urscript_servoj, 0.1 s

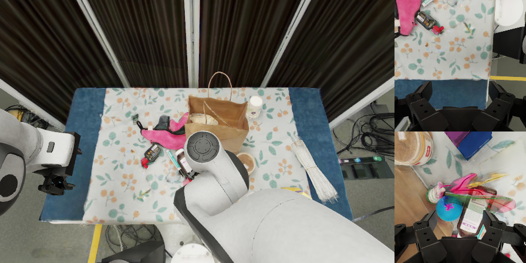R joints -9 -3 38 -155 -7 159 119, 385 -44 126, 13 -1 -99, -77 63 -11, 69. L joints 3 -39 7 -155 5 116 51, 329 307 302, 0 0 -100, -100 0 0, 85. Camera 200 -37 872, 38 1 -92, 0 -100 -2
servoj([-0.1500, -0.0504, 0.6582, -2.7016, -0.1139, 2.7741, 2.0813]) # right
rq_move(49) # right
servoj([0.0509, -0.6856, 0.1184, -2.7057, 0.0824, 2.0164, 0.8852]) # left
rq_move(1) # left

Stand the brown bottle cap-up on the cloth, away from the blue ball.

servoj([-0.1400, 0.1537, 0.6481, -2.5659, -0.3239, 2.7741, 2.4054]) # right
rq_move(48) # right
rq_move(0) # left
